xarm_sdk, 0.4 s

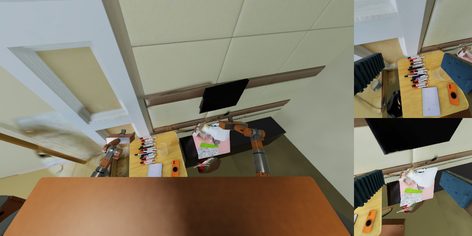R 597 -396 539, 73 -1 -68, -2 -100 -1, 88. L 522 383 482, 72 0 -69, 1 -100 1, 88. Base. Camera 59 2 1281, 62 -1 -79, 0 -100 1
right.set_servo_cartesian([596.8, -395.7, 539.1, -179.6, -47.0, -1.3])
right.set_gripper_position(850)
left.set_servo_cartesian([522.5, 383.5, 482.2, 179.2, -46.4, 1.4])
left.set_gripper_position(850)
base.move(0.0, 0.0, 0.0)

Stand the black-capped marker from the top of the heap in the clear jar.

left.set_servo_cartesian([522.5, 383.4, 482.3, 179.2, -46.3, 1.3])
base.move(19.9, 1.6, -0.6)
